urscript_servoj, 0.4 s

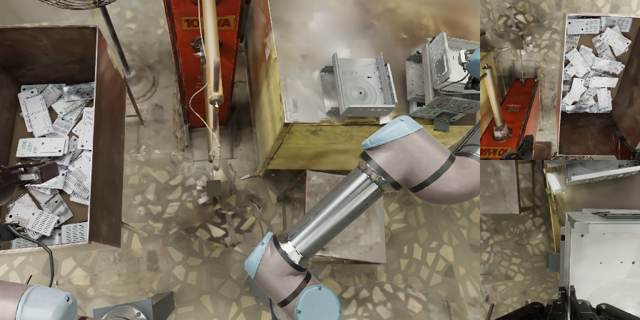R joints 35 -32 35 -102 -102 50, 573 -939 257, -8 -26 -96, 96 -26 -1, 4. L joints 71 -127 111 -102 -81 -15, 373 308 538, 48 0 -88, 1 100 1, 88. Camera 145 -9 1165, 29 -13 -95, -16 -98 9
servoj([0.6033, -0.5653, 0.6079, -1.7816, -1.7775, 0.8659]) # right
rq_move(242) # right
servoj([1.2448, -2.2097, 1.9390, -1.7722, -1.4166, -0.2622]) # left
rq_move(0) # left

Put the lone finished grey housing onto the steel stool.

servoj([0.5047, -0.8743, 0.9860, -1.9207, -1.7043, 0.5267]) # right
rq_move(254) # right
